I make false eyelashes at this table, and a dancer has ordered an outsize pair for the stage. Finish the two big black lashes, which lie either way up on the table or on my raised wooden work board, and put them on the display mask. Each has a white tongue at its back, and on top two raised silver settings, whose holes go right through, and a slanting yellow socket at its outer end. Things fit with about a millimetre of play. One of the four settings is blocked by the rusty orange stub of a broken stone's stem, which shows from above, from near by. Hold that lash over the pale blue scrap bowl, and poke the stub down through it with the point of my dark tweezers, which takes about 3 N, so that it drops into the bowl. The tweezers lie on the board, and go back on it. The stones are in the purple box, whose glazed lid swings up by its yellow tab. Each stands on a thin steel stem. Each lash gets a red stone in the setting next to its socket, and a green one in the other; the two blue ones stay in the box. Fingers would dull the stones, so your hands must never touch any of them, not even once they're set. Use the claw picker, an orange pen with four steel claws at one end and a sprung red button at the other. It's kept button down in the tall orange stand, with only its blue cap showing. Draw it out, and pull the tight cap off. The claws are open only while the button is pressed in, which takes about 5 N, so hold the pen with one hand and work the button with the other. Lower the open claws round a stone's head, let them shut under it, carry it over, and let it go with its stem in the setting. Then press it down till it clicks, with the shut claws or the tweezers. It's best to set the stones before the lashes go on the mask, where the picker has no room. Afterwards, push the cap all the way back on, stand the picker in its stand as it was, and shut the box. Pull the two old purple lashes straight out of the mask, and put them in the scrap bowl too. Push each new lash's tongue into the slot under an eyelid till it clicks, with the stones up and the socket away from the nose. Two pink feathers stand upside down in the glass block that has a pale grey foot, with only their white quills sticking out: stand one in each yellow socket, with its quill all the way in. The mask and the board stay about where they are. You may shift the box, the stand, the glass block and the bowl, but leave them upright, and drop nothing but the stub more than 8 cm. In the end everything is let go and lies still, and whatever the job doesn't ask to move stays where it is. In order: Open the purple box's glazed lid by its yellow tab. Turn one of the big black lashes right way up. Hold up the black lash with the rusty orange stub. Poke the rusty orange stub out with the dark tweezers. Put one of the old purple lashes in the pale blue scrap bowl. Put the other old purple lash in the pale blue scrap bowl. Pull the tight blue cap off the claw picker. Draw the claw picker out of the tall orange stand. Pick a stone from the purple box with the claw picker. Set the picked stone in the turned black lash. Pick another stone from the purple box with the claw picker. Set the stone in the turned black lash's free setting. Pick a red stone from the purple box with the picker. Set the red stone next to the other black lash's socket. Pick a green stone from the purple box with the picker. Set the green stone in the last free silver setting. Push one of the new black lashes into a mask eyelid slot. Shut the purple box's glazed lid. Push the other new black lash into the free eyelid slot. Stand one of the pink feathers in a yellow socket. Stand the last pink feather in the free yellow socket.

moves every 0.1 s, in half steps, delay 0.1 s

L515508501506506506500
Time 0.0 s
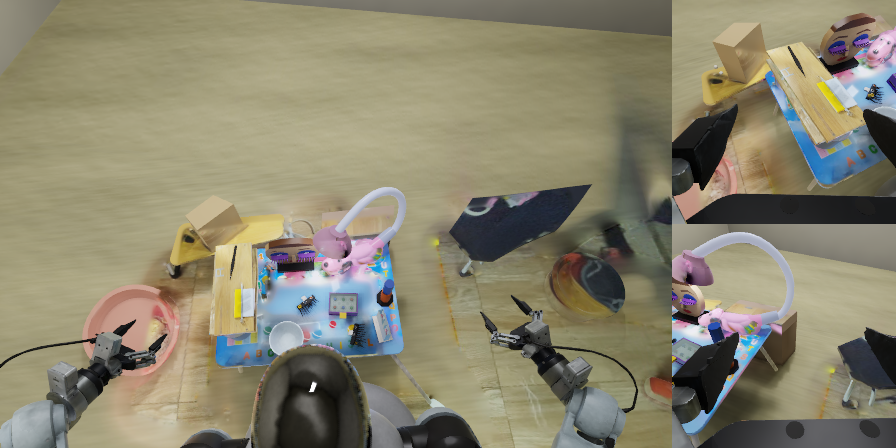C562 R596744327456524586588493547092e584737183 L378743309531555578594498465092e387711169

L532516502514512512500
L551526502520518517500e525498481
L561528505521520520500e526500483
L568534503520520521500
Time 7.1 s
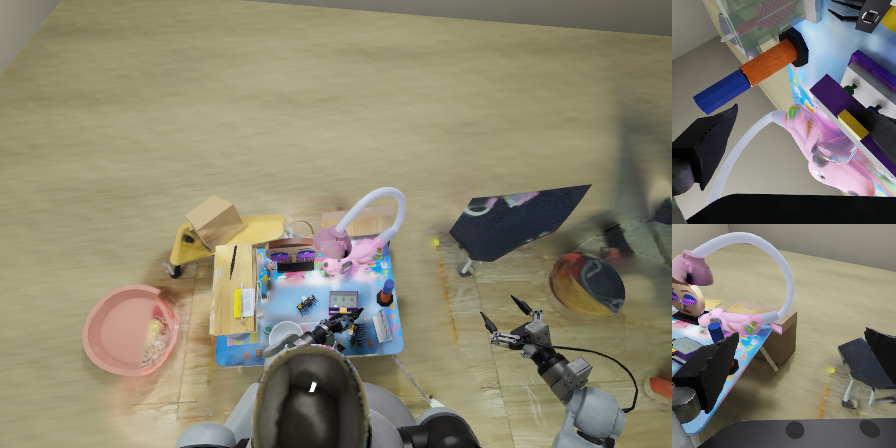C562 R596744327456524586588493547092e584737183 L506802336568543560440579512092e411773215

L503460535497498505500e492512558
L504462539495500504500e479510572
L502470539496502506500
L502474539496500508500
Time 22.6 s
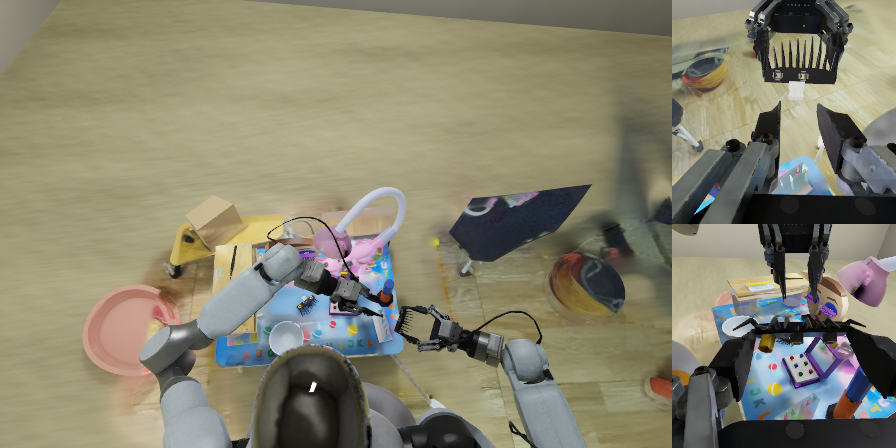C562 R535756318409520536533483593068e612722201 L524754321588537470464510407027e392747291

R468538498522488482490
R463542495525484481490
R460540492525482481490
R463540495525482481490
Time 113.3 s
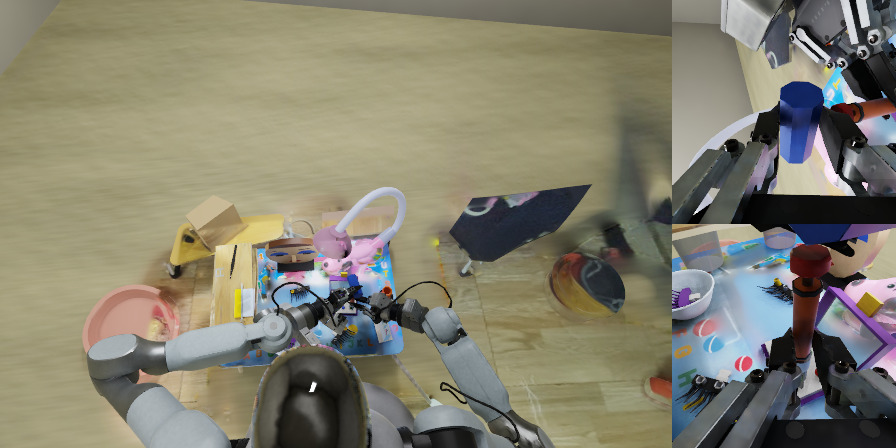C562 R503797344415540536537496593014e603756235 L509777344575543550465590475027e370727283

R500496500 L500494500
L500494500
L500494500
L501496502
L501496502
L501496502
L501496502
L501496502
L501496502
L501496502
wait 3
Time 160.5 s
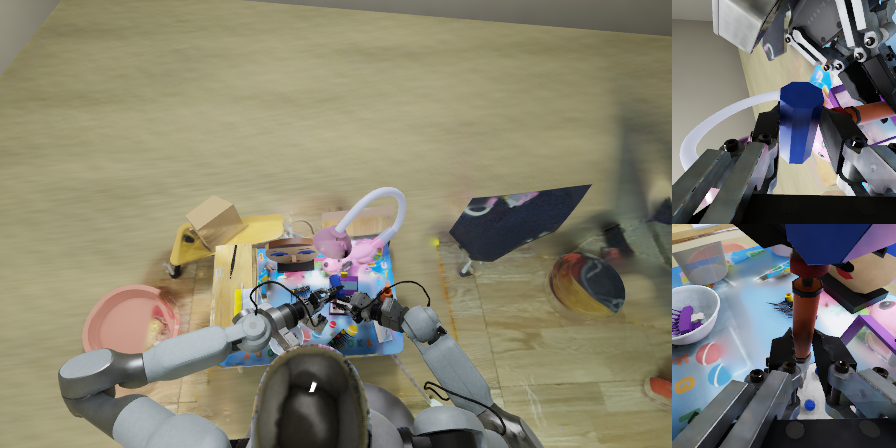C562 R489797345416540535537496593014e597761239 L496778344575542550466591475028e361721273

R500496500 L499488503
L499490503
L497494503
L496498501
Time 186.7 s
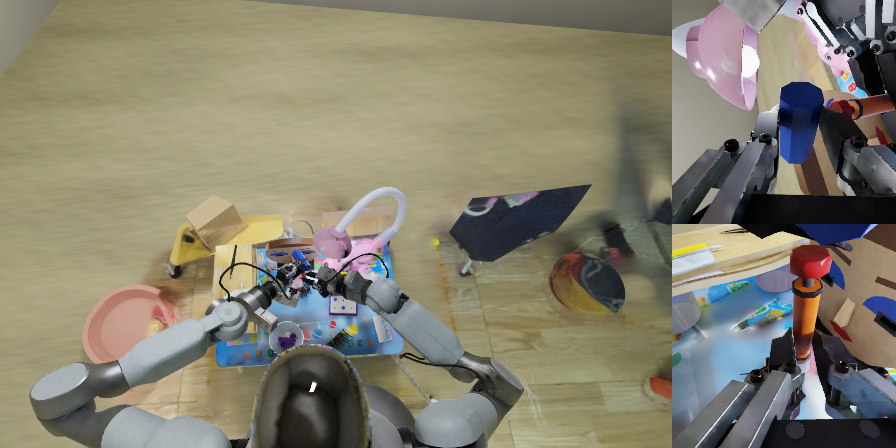C562 R464794364416540536537495593014e591761272 L469774364559542569473591468028e356714264

R499510496e506494506 L502514499
R502506499 L502510499
L502506499
L503504497
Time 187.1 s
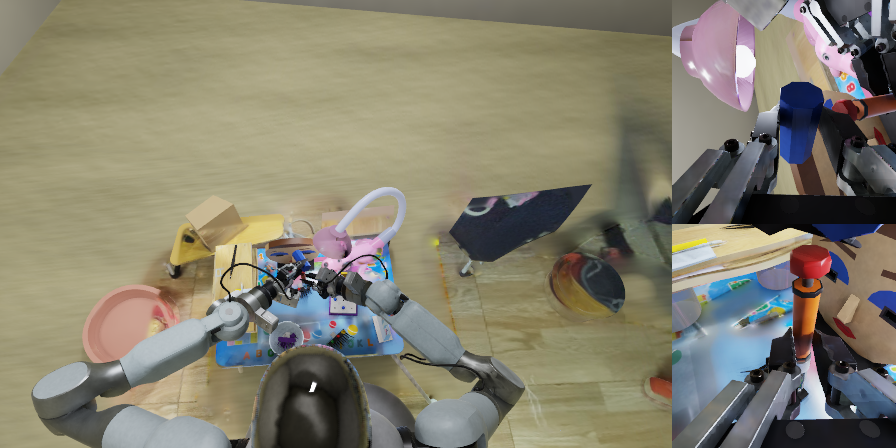C562 R464795363415540535537496593014e592760273 L469775364559542569473591468028e356715265

L501504497
L501504497
L501504497
L501504497
L501504497
L501504497
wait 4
R500502500 L500506500
R500506500 L502510499
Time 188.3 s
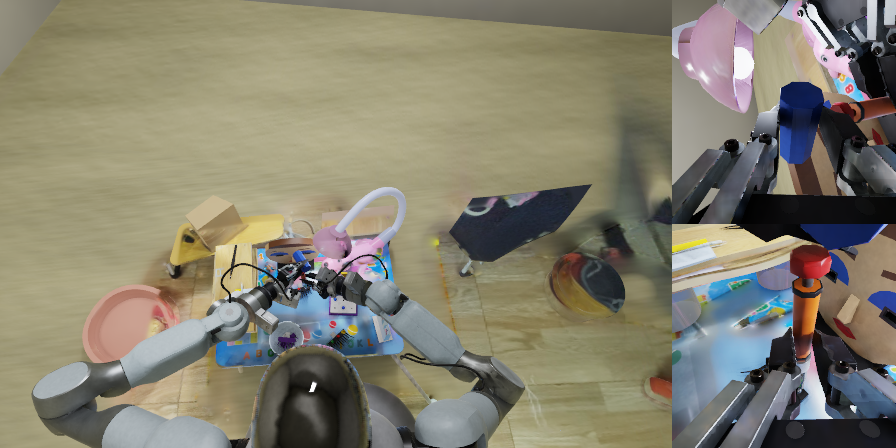C562 R464795363415540535537496593014e592760273 L469776364560542569473591468028e356715265

R500506500 L502508499
R500506500 L501504502
R497506499 L499506503
R497508499 L498508501
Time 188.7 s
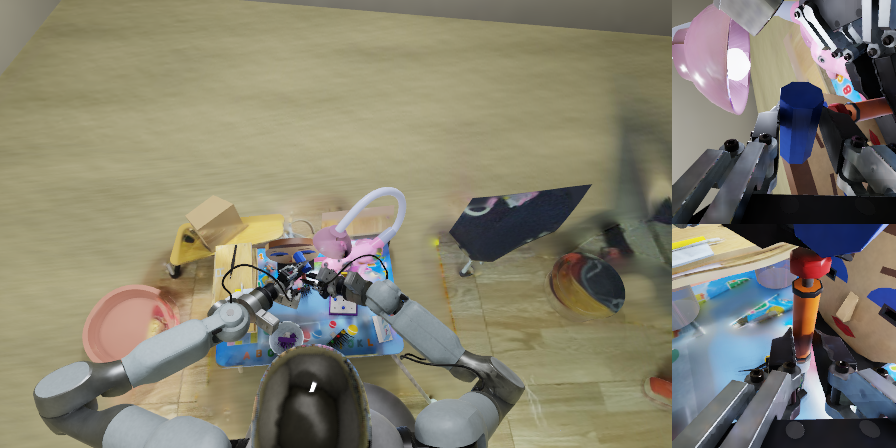C562 R464796364415540536537495593014e592760273 L469777364560542568473591468028e357715265

R497508499 L500508500
R499506498 L501504502
R499504496
R497502497
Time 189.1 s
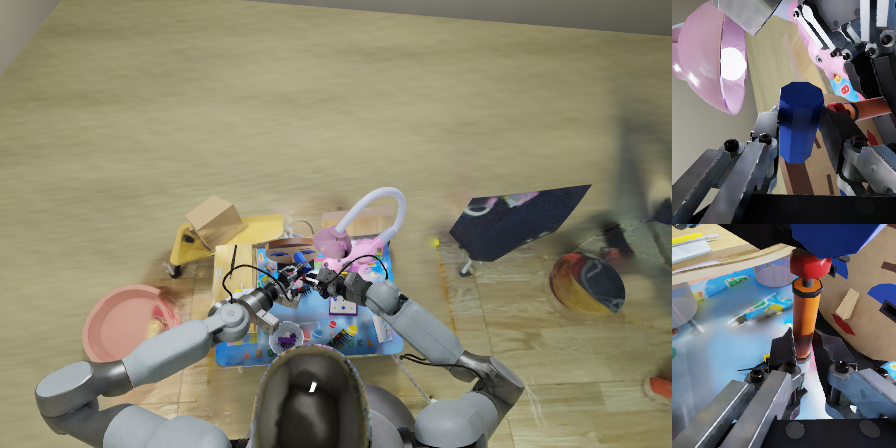C562 R464797364416540536537495593014e592760273 L469778364560542568473591468028e357716265

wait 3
R497500499 L501504502
R500500500 L501508502
L500508500
R500498500 L498508501
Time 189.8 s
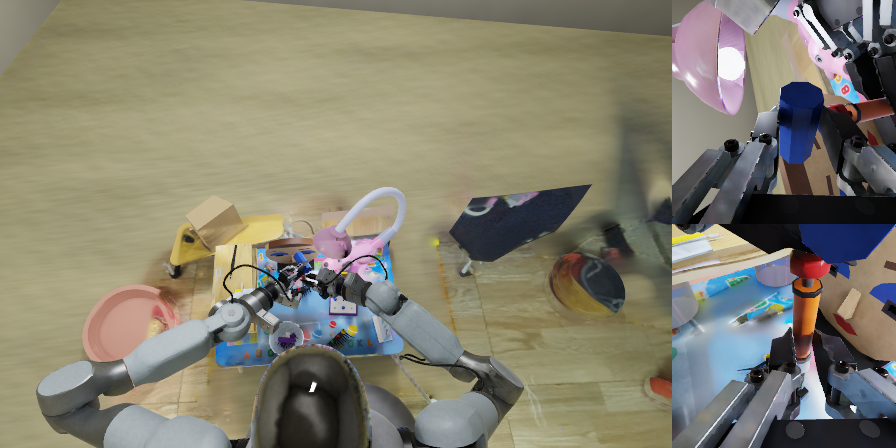C562 R464798363415540536537496593014e592761273 L470779364560542569473591468028e357716265

R498498501 L498508501
R499496503 L498510501
R497496503 L498510501
R497494503 L497512499
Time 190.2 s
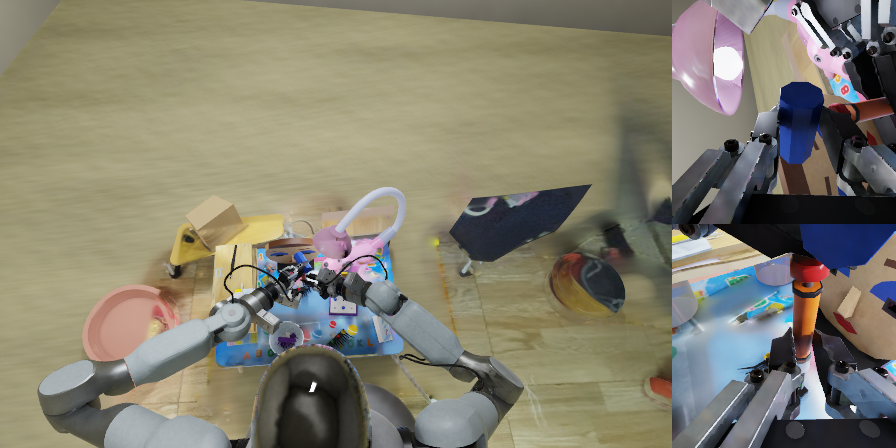C562 R464798364416540535537496593014e592761273 L470780365560541569474591468028e357717266

R498494501 L497514499
R498492501 L497512499
R498492501 L497510497
R498492501 L497508497
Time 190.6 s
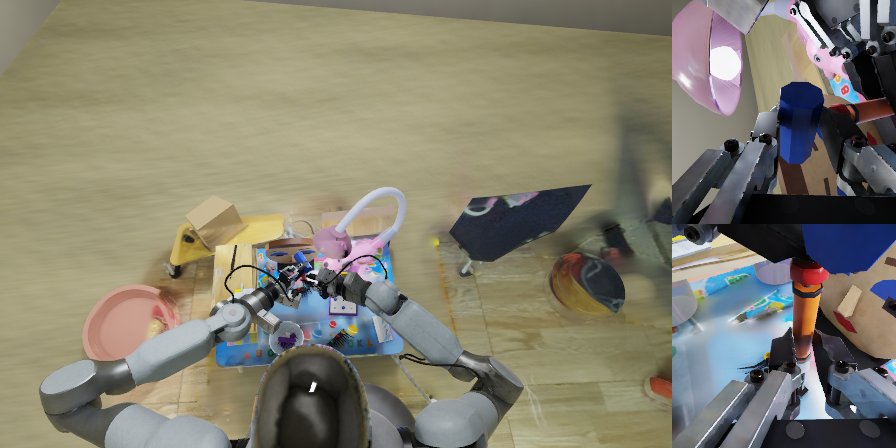C562 R464798364416540535537496593014e591761273 L470781365560541569474591469028e358717266

R498492501 L497508497
R498492501 L497508497
R498494501 L497508497
R499494503 L497508497
R499496503 L497506497
R499496503 L497506499
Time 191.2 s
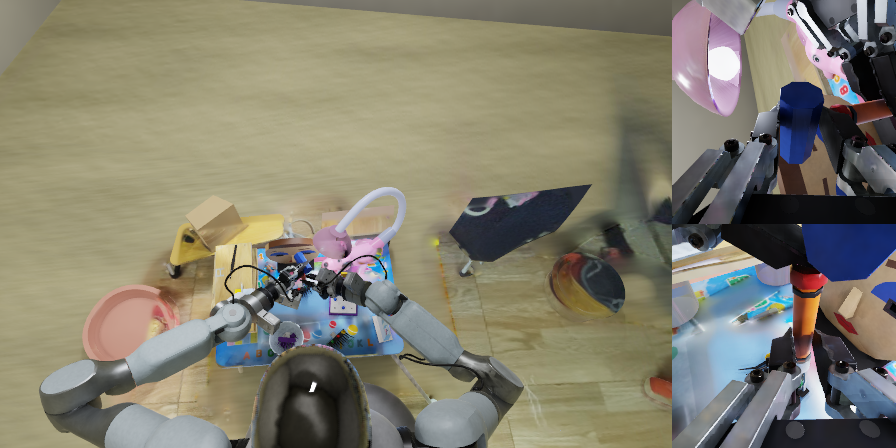C562 R464798363416540535537496593014e591761273 L470781365560541569474591468028e358717266

R499496503 L497504499
R499496503 L497504499
R501496502 L497504499
R501498502 L497504499
R501498502 L497504499
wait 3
R501498504 L500502500
R501496504 L500504500
R501494504 L500502500
R501490504 L500500500
R501488504 L500496500
R501486504 L500492500
R501482504 L501490502
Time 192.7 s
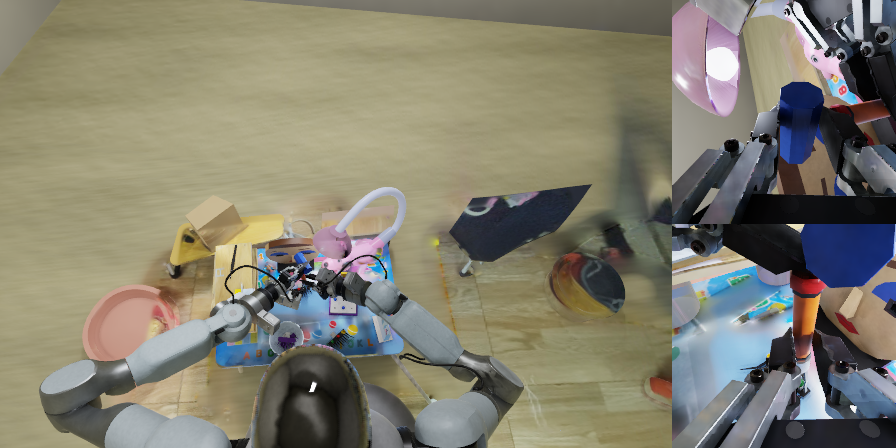C562 R464797363416541535537496593014e592760273 L470781364560542568473591468028e357717266

R502482506 L501488502
R500484506 L499488503
R499484504 L498488501
R501488504 L500482500
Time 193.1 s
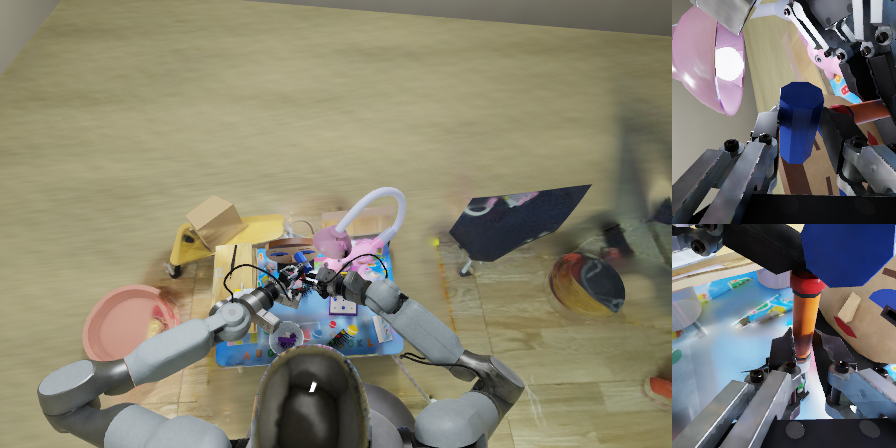C562 R464796363416541535537496593014e592760273 L470779364560542568473591468028e357716266

R502492506 L501474502
R502496506e509490508 L501468502
R504500505e509490508 L503466503
R504506501 L505472503
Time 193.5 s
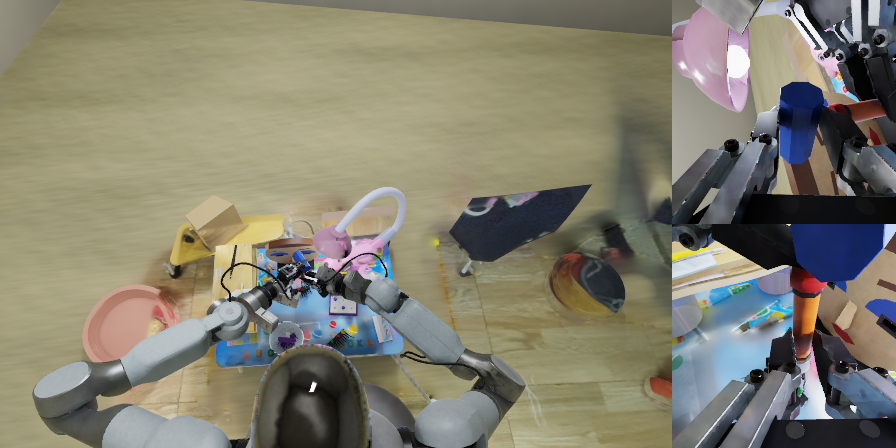C562 R463793364415539535537496593014e592759274 L469777364559543568473590467028e357715265

R503514495 L505482503
R504520492 L504490501
R504522492 L506492500
R504522494 L507494502
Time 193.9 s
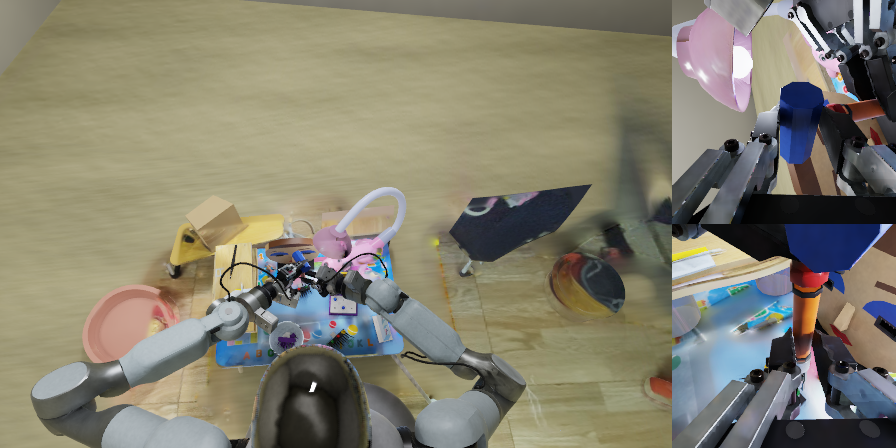C562 R463794364415539536537495593014e593759274 L469776364559543568473590467028e356714264

R504520494 L506492504
R504520494 L508494504
R503520495 L506496504
R503520495 L506496504
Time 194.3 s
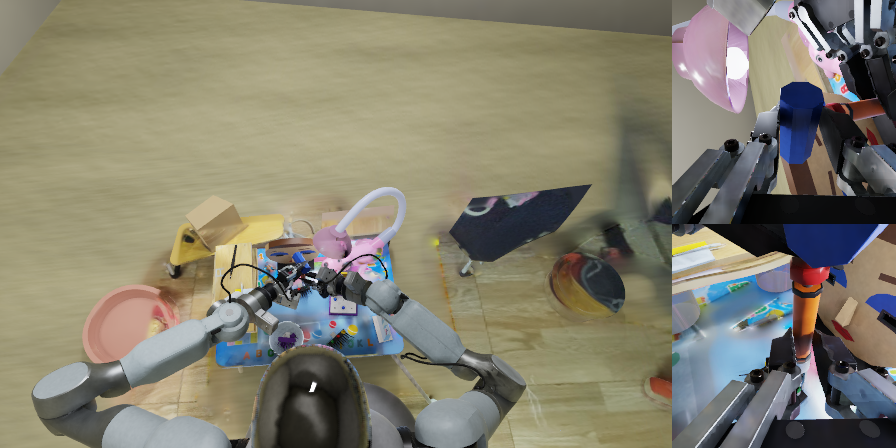C562 R464795364415539536537495593014e593759274 L469777363559543568473590467028e356715264

R503520495 L506496504
R503518495 L508492504
R503516495 L506492504
R503516495 L506490504
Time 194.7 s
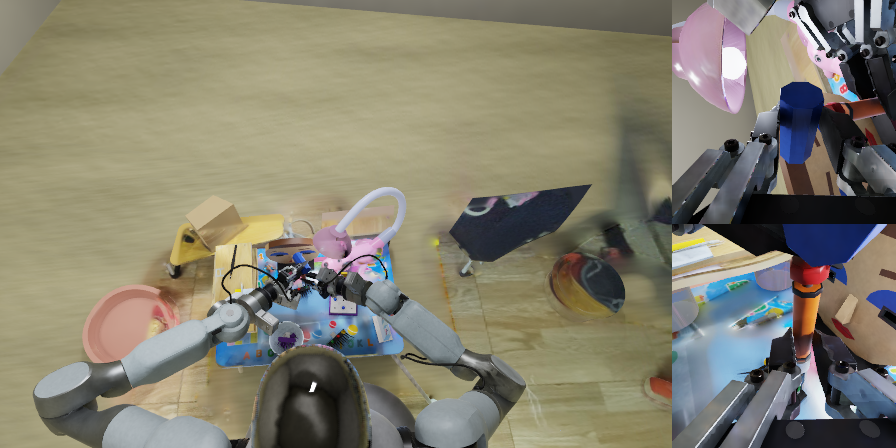C562 R464796364415539536537495593014e593759274 L469778363559543568473590467028e357715265

R503514495 L506490504
R502514493 L508490504
R502514493 L508490504
R503514495 L506490504
R503514495 L504490505
R502514493 L504490505
R502514493 L503490503
R503514495 L503490503
R503512495 L503490503
R502512493 L503490503
R502514493 L503490503
R503514495 L503492503
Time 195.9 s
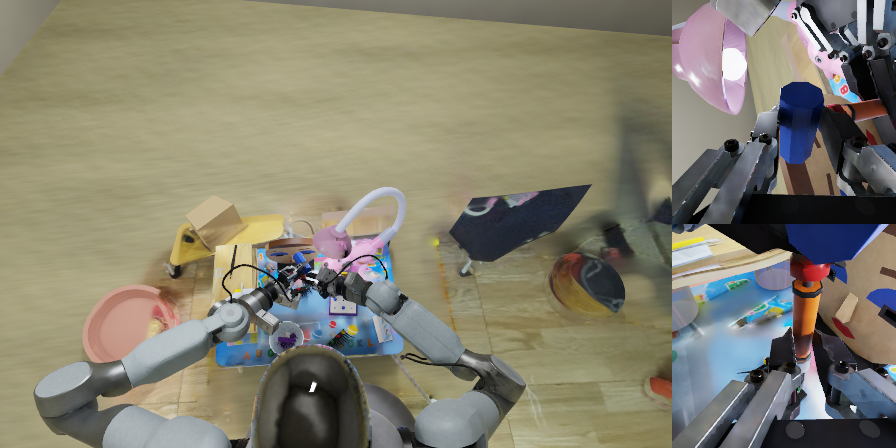C562 R464796364415539536537495593014e593759274 L469778363559543568473590467028e357715265

R503512495 L503494501
R502512493 L503496501
R503514495 L503496501
R503514495 L503496501
R503514495 L503496501
R502512493 L503496501
R502514493 L503496501
R503512495
R503512495
R503512495
R503512495
R503512495
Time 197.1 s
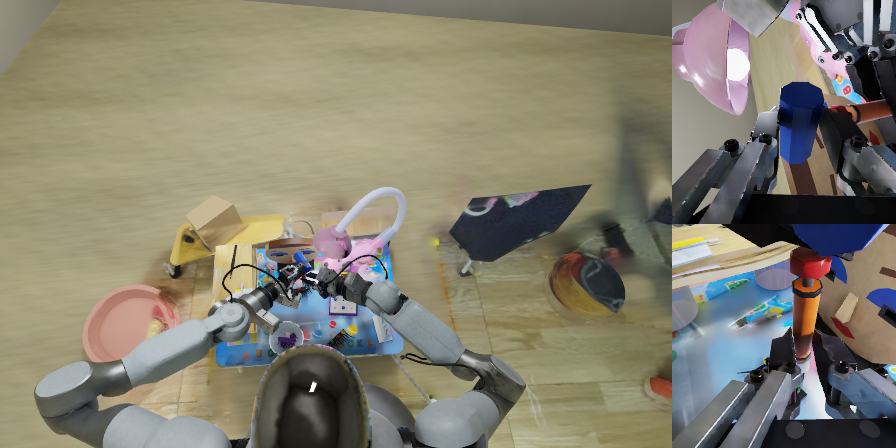C562 R464797364415539536537495593014e593759274 L470777364560542568473591467028e357715265

R501508496
R501508496
R501508496
R501508497
R501492497 L500484500
R501476497 L500470500
R502460499 L496458501
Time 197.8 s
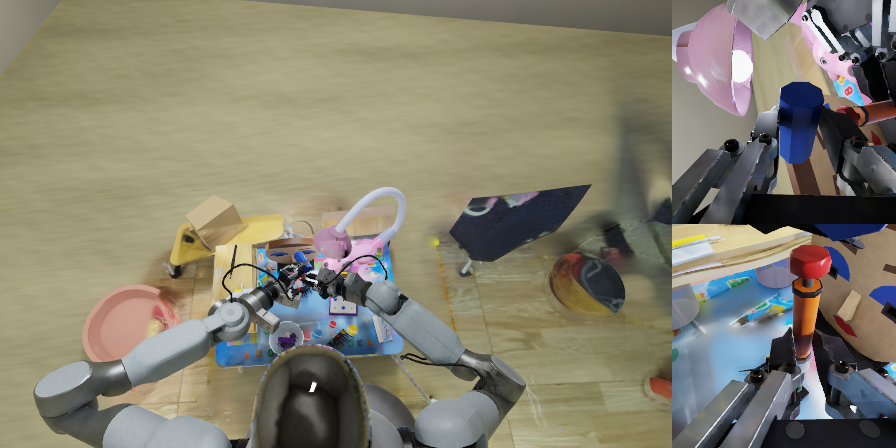C562 R464797363415540535537496593014e593759274 L470775364560542568473591468028e357715265

R499444504 L496456499
R508448487 L507456483
R517458474 L517462469
R519470468 L522470463
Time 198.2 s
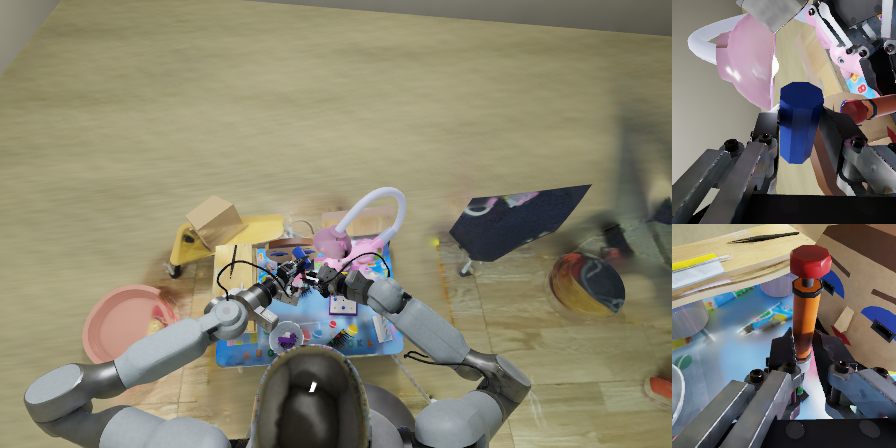C562 R465789361416540535537496593014e595757274 L471767362559542569473591468028e355712264

R509478482 L512482479
R506480487e520482498 L507486483
R508482485e523478499 L503486484
R510482484 L507484483
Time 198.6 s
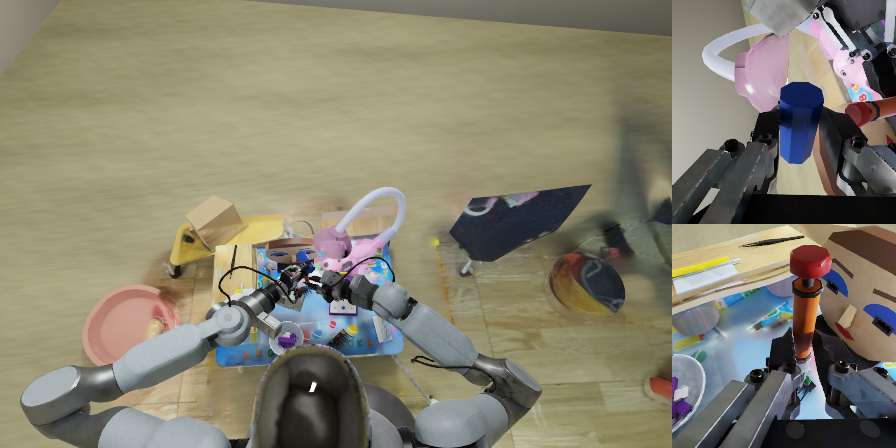C562 R468786357416540536537496593014e600755271 L474762358560542568473591468028e355711263

R506484485 L506488485
R505486490 L503492489
R504486492 L501494491
R503486495 L500494494
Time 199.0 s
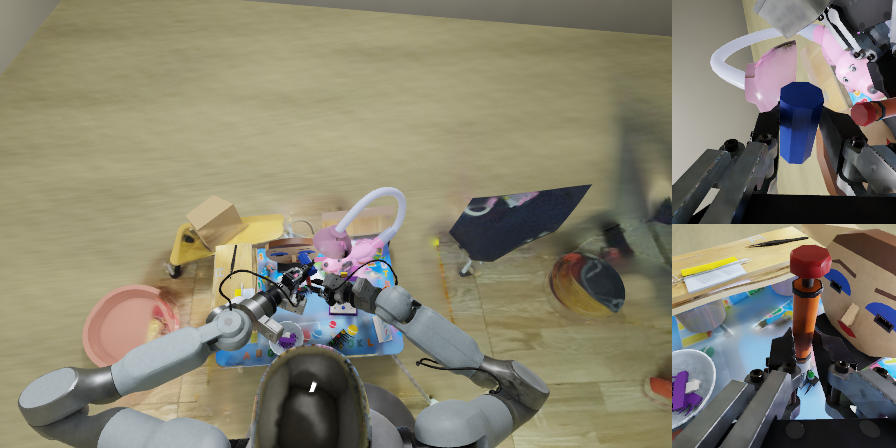C562 R469784354416540535537496593014e603752270 L475760355560542568473591468028e355711262

R503488495e514484504 L502494493
R505490496e515482506 L502494493
R504490494 L502496493
R501490496 L499498496
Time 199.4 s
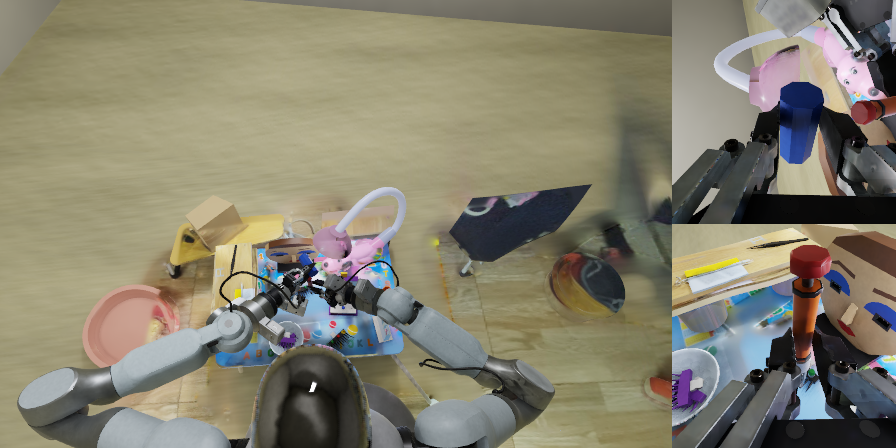C562 R471783353416540535537496593014e605750270 L476758354560542568473591468028e355710262

R497492499
R498494501 L496502499
R498494501 L497502499
R498494501 L497502499
R498494501
R498496501
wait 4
R504496501e503500495
R516494499499502504490e506500481
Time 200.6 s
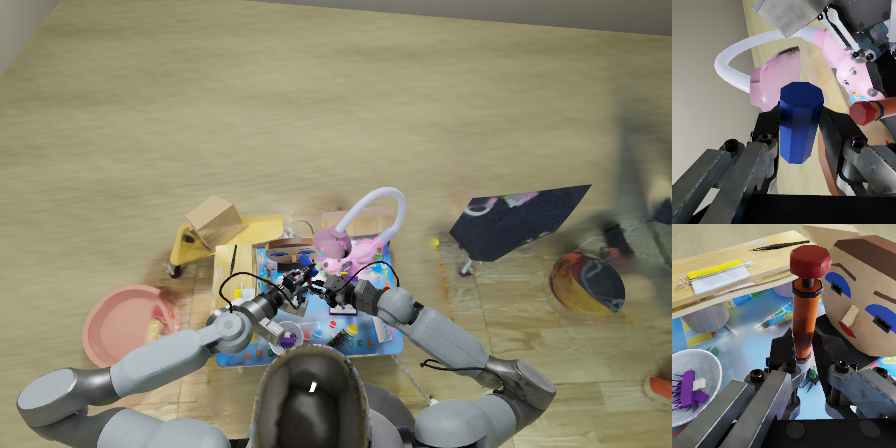C562 R470782353415540535537496593014e605750269 L476758353560542568473591468028e355710262

R533492498498504507490e512500460
R553492495496504508490e517500444
R567486493496506508490e519496431
R583486490497506505490e524490420
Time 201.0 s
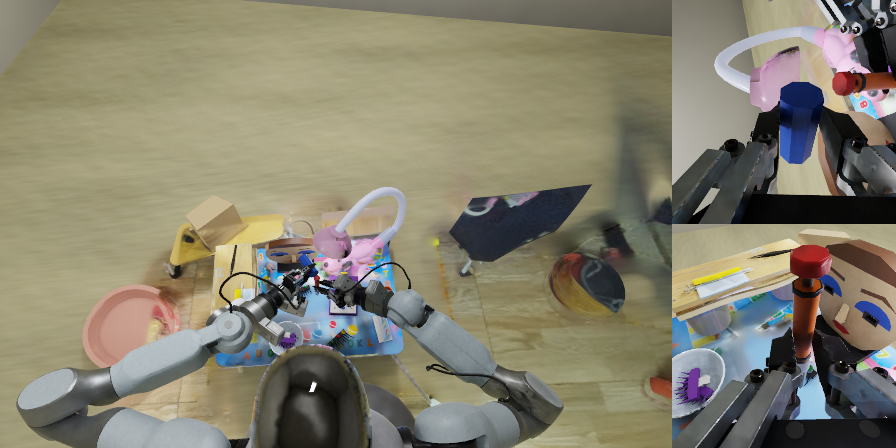C562 R478780352414536537539499592014e607750261 L476758353560542568473591468028e355710262

R591486483499506504490e525482416
R599488480e526472413
R598488472e525464416
R595486469503500495490e525458422
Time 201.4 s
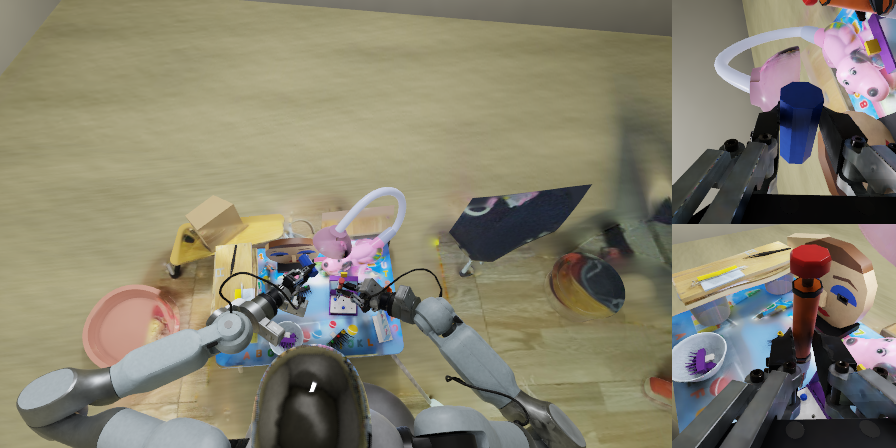C562 R496776348414533539542501591014e612746244 L476758353560542568473591468028e355710262

R587486463504498492490e523454429
R575488461503496491490e520452439
R563490462501496491490e517454450
R550490467501494491490e515460463
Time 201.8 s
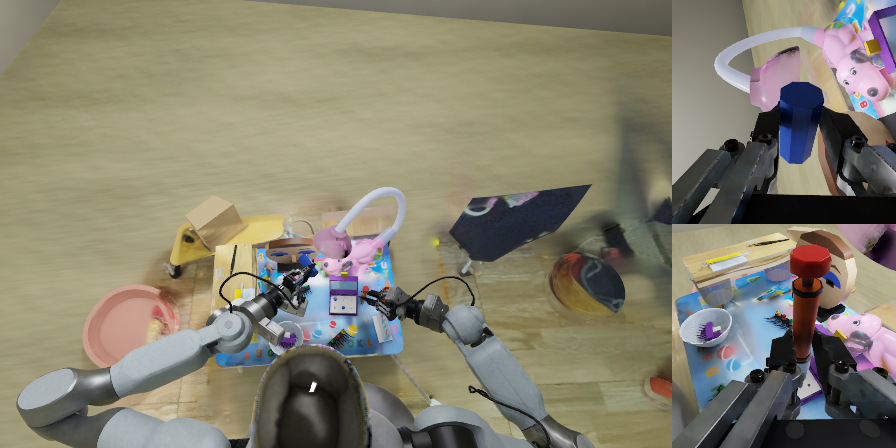C562 R512773341415536538540497592014e616737231 L476758353560542568473591468028e355710262

R535492472500494494490e511468475
R520496483e506480485
R508500493e502492493
R501502497
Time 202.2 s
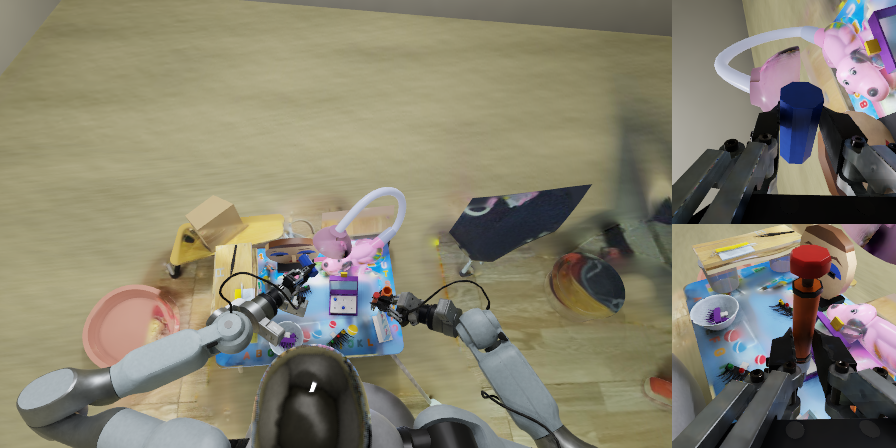C562 R518772336415539536537496593014e618732226 L476758353560542568473591468028e355710262

hold
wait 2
L501498504502500499490e501500504
L507490515511502501490e504500511
L519480527524508503490e507500523
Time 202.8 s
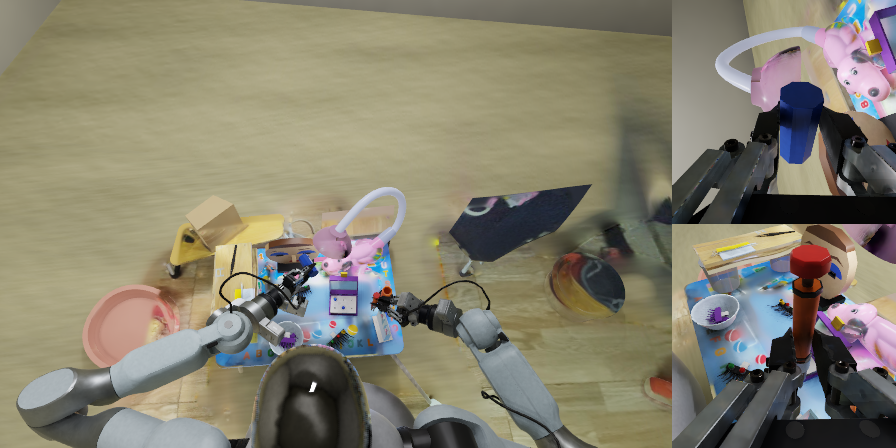C562 R518772336415539536537496593014e618732226 L476757354560541569473591469028e355710263

L533472536534514501490e512500536
L546470531543520503490e515498546
L557470519548526505490e519494553
L570474496553534508490e521488558
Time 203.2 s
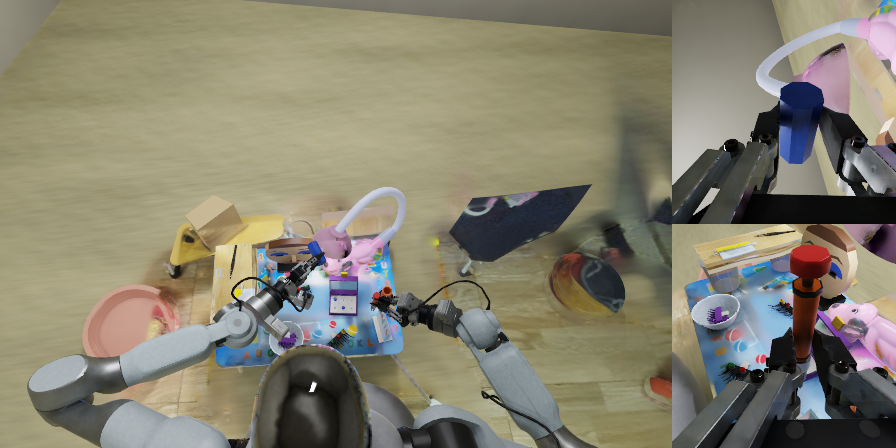C562 R518772336415539536537496593014e618732226 L484750360568522570470595499028e357709270

L577482471556542509490e524482561
L579502440552552512490e527476563
L572524411551558515490e531472561
L556548389547562516490e532468559
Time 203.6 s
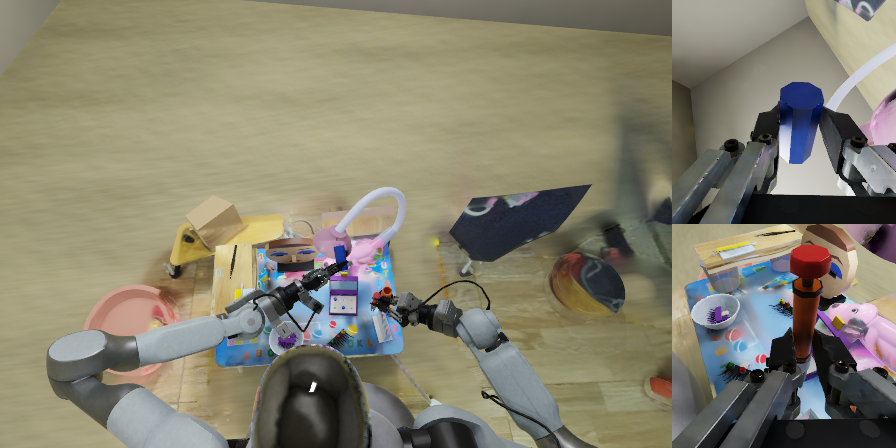C562 R518772336415539536537496593014e618732226 L500747351588501548473584548028e362705282

L534572373538566521490e533464556
L506586372533566523490e531460551
L479590378526562523490e531462544
L458592392518556523490e529464537
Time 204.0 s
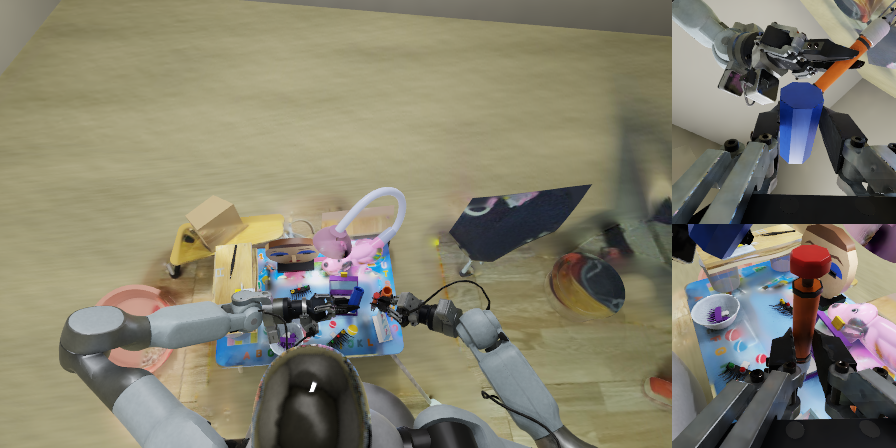C562 R518772336415539536537496593014e618732226 L505759325600506502495563577027e368698292

L448578412513546521490e524468528
L452560438508534516490e518476522
L467536464504520511490e513486513
L486516490502508506490e506494506
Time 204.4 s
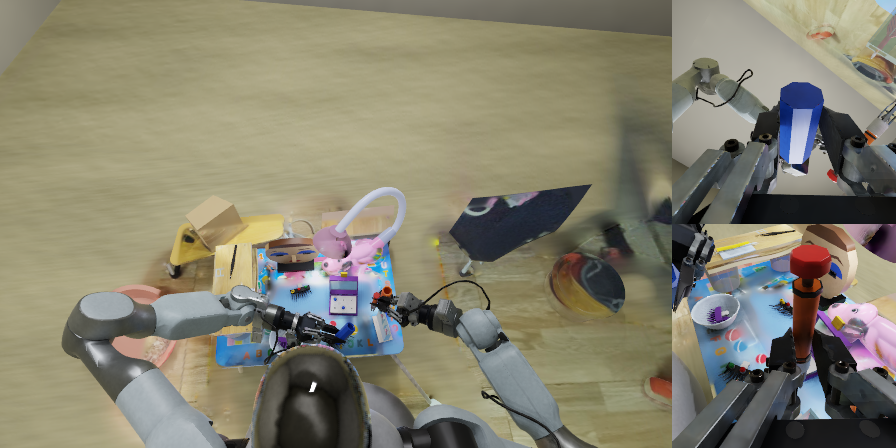C562 R518772336415539536537496593014e618732226 L497773309594519473511557581027e373693298

L497504499
hold
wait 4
R501498497497500503490e494508496
R499492490487502513490e478534484
